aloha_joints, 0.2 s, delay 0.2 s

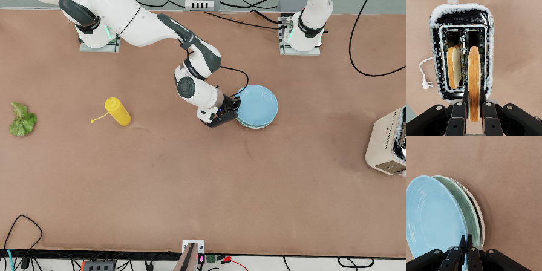R joints 39 52 20 -83 28 152 12, 415 169 67, -15 56 -81, 18 -79 -58, 6. L joints 14 11 18 -100 -5 111 58, 538 825 317, 0 -1 -100, -45 -90 1, 16. Camera 868 33 1051, -32 0 -95, -1 100 0
[0.240, 0.196, 0.311, -1.745, -0.080, 1.929, 1.021, 0.18, 0.674, 0.911, 0.348, -1.455, 0.484, 2.646, 0.213, 0.07]

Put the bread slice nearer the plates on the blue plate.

[0.238, 0.182, 0.311, -1.750, -0.065, 1.920, 1.004, 0.18, 0.668, 0.909, 0.356, -1.455, 0.485, 2.645, 0.205, 0.00]
